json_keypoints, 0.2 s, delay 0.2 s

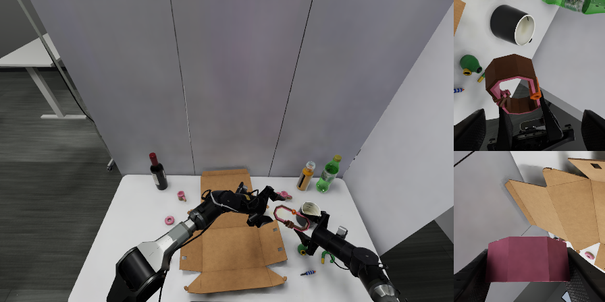R 324 -225 225, 75 48 -46, -64 35 -68, 55. L 341 -122 289, 24 -80 -55, 47 -40 78, 79. Camera -46 32 945, 71 2 -71, 3 -100 1
{"right": {"points": [234.3, -282.0, 280.5, 348.3, -238.0, 251.0, 300.2, -211.7, 199.7]}, "left": {"points": [312.5, -25.6, 355.4, 364.5, -141.4, 328.2, 317.5, -101.6, 250.3]}}

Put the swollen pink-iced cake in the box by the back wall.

{"right": {"points": [257.6, -251.0, 258.9, 355.5, -188.1, 213.4, 300.9, -169.5, 174.7]}, "left": {"points": [306.1, 30.7, 350.5, 360.9, -80.6, 312.1, 318.0, -31.2, 236.9]}}
